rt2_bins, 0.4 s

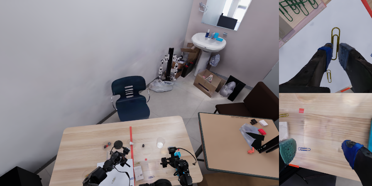R 229 -247 187, 45 29 -84, 13 -96 -26, 60. L 272 75 80, 9 -10 -99, -63 -77 2, 8. Camera -83 -59 1281, 67 -4 -74, -9 -100 -3

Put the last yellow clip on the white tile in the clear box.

0 128 128 128 128 128 128 93 145 162 131 127 127 182 248
